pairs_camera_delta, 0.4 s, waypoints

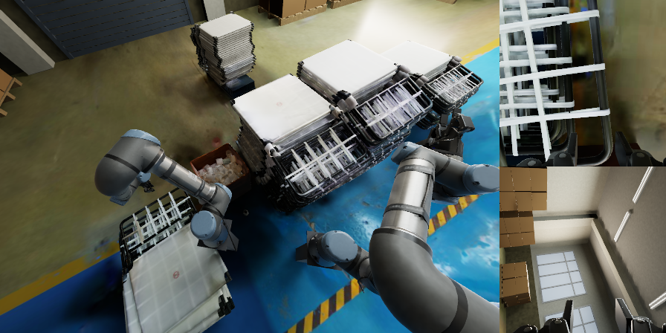R 721 -188 601, 29 -94 16, -12 -20 -97, 43. L -700 156 1199, 9 51 85, -47 -73 49, 38. Camera 1587, -8 -51 -86

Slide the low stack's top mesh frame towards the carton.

R: position x=+0 y=+0 z=+0 grip=-1 | L: position x=-98 y=+108 z=+93 rotation rx=-1.3 ry=-3.4 rz=-5.9 grip=-1
